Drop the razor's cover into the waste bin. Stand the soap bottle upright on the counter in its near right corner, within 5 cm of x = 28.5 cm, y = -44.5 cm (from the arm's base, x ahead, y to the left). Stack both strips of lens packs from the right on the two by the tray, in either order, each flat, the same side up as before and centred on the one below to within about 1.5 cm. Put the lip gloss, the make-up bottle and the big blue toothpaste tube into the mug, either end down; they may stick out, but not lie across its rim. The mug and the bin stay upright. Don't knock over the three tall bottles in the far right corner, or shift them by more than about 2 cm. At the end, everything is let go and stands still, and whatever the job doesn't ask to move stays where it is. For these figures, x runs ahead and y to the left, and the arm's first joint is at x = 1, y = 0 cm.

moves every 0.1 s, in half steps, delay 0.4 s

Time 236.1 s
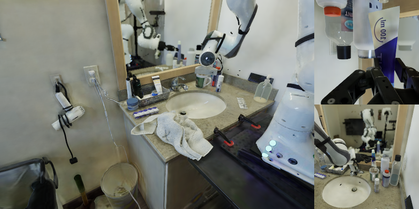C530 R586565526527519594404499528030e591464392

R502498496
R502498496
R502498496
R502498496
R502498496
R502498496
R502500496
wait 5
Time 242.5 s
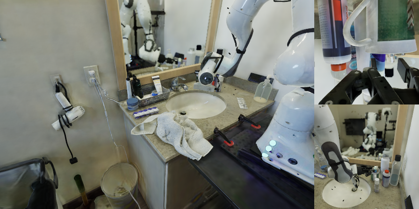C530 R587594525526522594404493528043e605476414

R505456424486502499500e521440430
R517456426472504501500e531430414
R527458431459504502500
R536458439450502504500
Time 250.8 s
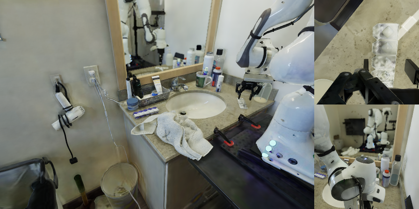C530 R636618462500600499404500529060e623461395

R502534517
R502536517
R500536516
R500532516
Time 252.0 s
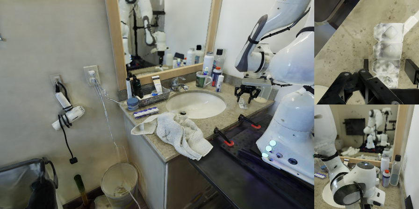C530 R637624463500600499404500529060e625465400

hold
hold
R500500500
hold
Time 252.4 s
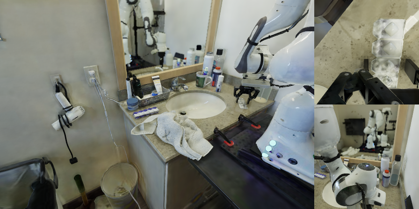C530 R636626464500600500404500528060e626466403

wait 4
R500498497500500500460
R500496497500500500460
R500498497500500500460
R503494492499502501460
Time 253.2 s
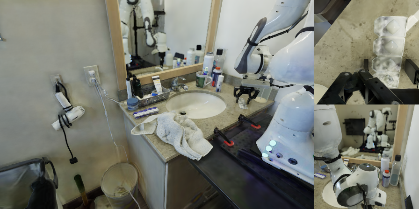C530 R637626465500600500404500527060e626467404

R504490489497500500460
R501490489497500500460
R499490490497500500460e497500500
R499490490e497500500
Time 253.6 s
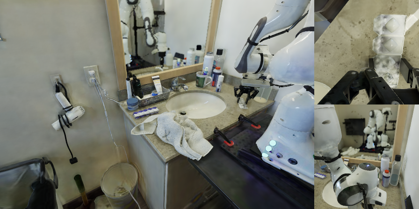C530 R637626466500600501404500527045e626467403

R499490490e497500500
R499490490e497500500
R499490490e497500500
R499490490e497500500
R499490490e497500500
R499490490e497500500
R499490493e499500501
R499492496e497502503
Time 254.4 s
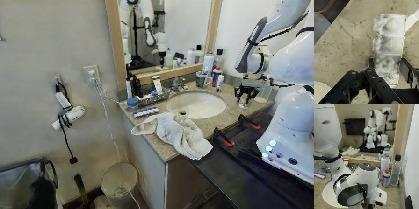C530 R637626466500600501404500527045e626466403

R500494497e498504504
Re499506508
Re501508510
Re501508513
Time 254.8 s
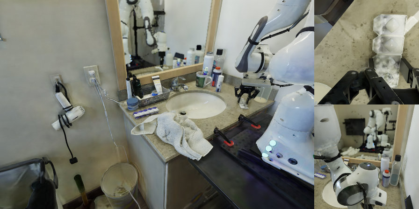C530 R637625465500600499404500527045e626466402

Re502510514
Re502510514
Re503510513
Re503510513
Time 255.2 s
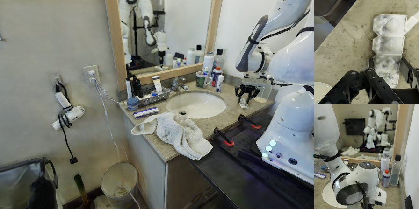C530 R637624464500600499404500527045e626465401

Re503510513
Re503510513
Re503510513
R497470505
R492436509503500500490
R466406504503504500490
R437386495503508500490
R411408480501512501490
R397436471501516501490
R394464465500520500490
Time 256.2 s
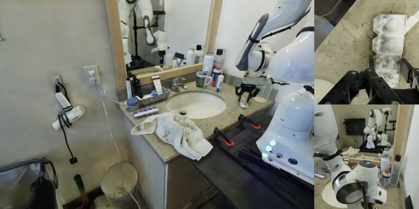C530 R637621465500600500404500528045e625464399

R424484471500516500490
R427492474500516500490
R425494478500518500490
R413494480500520500490
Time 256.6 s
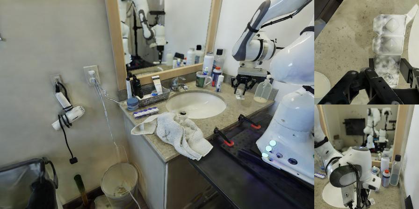C530 R625609464500600501405499532045e620458388

R427492484501516499490
R424492484501516499490
R422492484501516499490
R413492483501518499490
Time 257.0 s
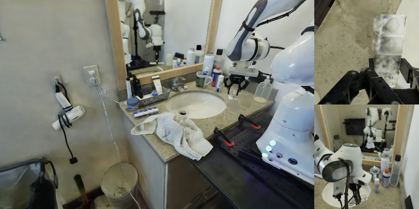C530 R615608461499600500407499538045e617456384

R429492486501514499490
R426492485503514497490
R424492484503516497490
R415490482503518497490
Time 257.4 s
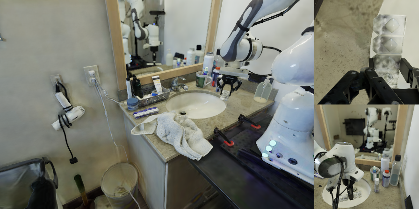C530 R602608458499600500411499545045e614456383

R431492486502514496490
R427492487502514496490
R426492488502514496490
R414492488500516497490
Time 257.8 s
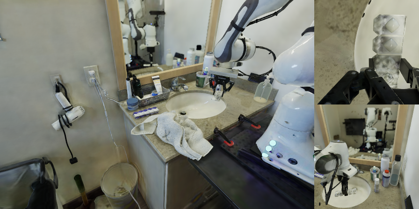C530 R590607456499600500414499551045e611456382

R430492493500512497490
R425492494500514497490
R421494495500514497490
R410496494500516497490
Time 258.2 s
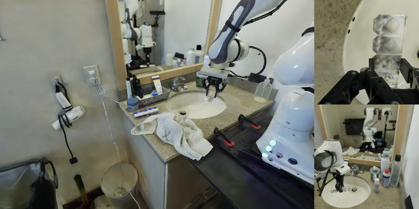C530 R580607453499600500417499556045e609456381

R422500497500514497490
R418502495500514497490
R415506495500516497490
R404506494499516499490
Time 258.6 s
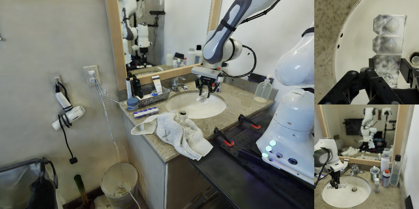C530 R567605450499600500422499562045e606456380

R421508498499514499490
R415508498499514499490
R412508497499514499490
R403508495499516499490
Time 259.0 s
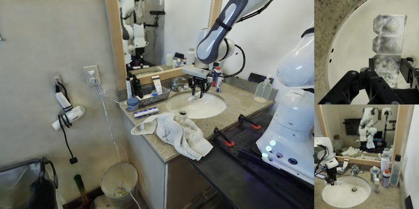C530 R556604447499600501426499567045e604456380

R418508498499514499490
R414510496500514497490
R412510497500516497490
R401510494500518497490
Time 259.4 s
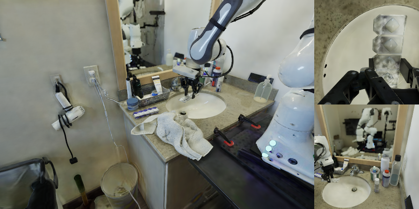C530 R544603445499600501431499572045e601457382

R417510496499514499490
R412510497499514499490
R411510499499514499490
R401510497500518497490
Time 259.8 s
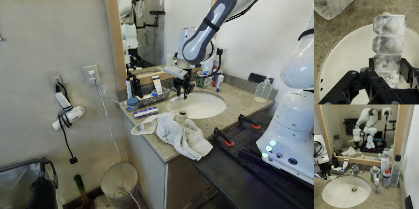C530 R533603443499600501436499577045e597459384

R416512499500514497490
R412512497500514497490
R411514499500516497490
R402512498500518497490
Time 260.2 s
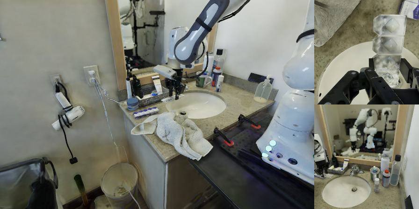C530 R523602441499600501440499580045e594460386

R418514501500516497490e448534522
R415518500500516497490e445538522
R412522503500518497490
R402524498500520497490
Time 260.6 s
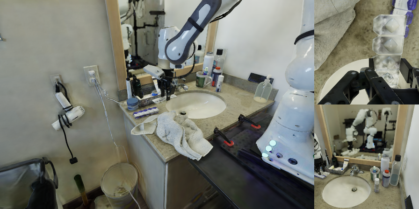C530 R509602438499600500446499584045e588463388

R419526502500516497490
R426546504500514497490
R439562509500514497490
R454560514500512497490
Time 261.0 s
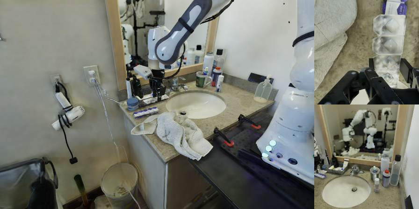C530 R497601435499600500452499587045e582466389

R465566515503508497490
R475566517503506497490
R481562517504504499490
R481550517
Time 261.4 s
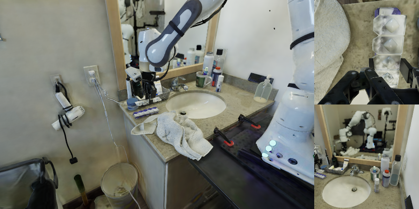C530 R488604433499600499457500590045e576471391

R483546517
R483542517504504502490
R485542516504504502490
R485542516504504502490
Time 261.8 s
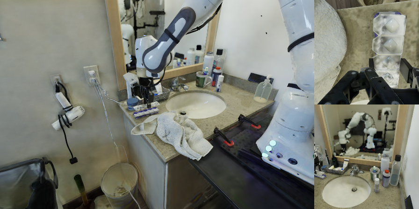C530 R486611433501600498458502591045e572475394

R486542515505502503490
R488542516505502503490
R489540515505502503490
R489532515504504502490
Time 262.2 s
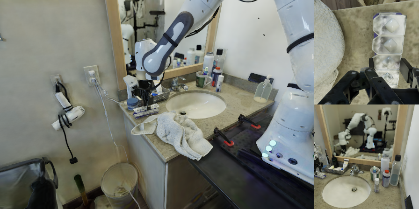C530 R485615433501600498458502591045e570477395

R488526513504504502490
R488522513506504500490
R488520513506502500490
R489520512506502500490
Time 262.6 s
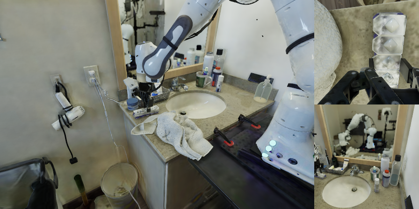C530 R485618433501600498458502591045e569479396

R491520511
R492516509
R495508507
R497502503
